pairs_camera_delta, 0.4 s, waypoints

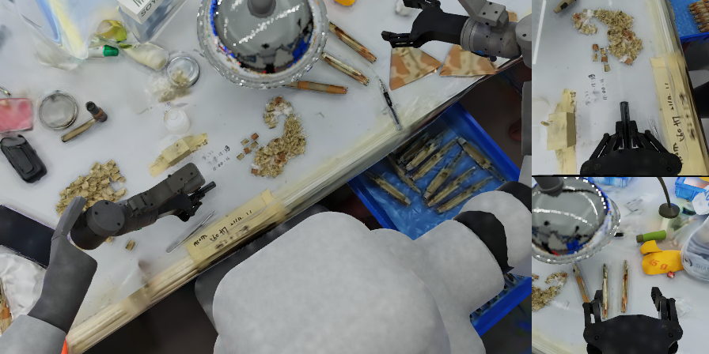R 244 -291 997, -69 -34 64, 55 -82 16, 72. L -137 32 1093, 55 -19 81, 52 84 -16, 11. Camera 1121, 0 -18 -98

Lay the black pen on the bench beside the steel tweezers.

L: position x=-8 y=+12 z=+12 rotation rx=-0.7 ry=-0.8 rz=+3.9 grip=-11
